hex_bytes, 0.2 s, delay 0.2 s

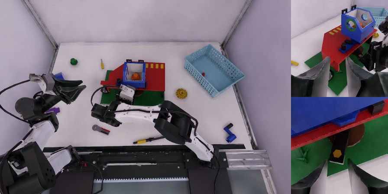R -80 750 386, 29 34 89, 93 12 -35, 33. L -268 586 368, 76 -13 64, 64 -1 -77, 24. Camera 837, 1 88 47, 100 -1 0

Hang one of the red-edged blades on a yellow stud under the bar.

8087FC7FF7FB8018099BF800800800800800800BA4
